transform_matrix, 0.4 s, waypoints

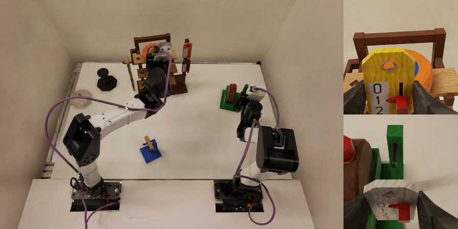R 414 -377 138, 96 -23 -14, -24 -97 -1, 40. L 449 48 378, 97 17 16, 18 -98 -6, 40. Camera -166 -8 964, 50 -1 -86, 0 -100 1
right matrix: 0.136 -0.237 0.962 0.414 -0.041 -0.971 -0.234 -0.377 0.990 -0.008 -0.142 0.138; gripper: 0.040
left matrix: -0.148 0.179 0.973 0.449 -0.092 -0.982 0.167 0.048 0.985 -0.064 0.161 0.378; gripper: 0.040

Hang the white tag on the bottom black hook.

right matrix: 0.205 -0.034 0.978 0.405 -0.005 -0.999 -0.033 -0.296 0.979 0.002 -0.205 0.160; gripper: 0.037
left matrix: -0.147 0.180 0.973 0.448 -0.092 -0.982 0.167 0.048 0.985 -0.065 0.161 0.378; gripper: 0.038
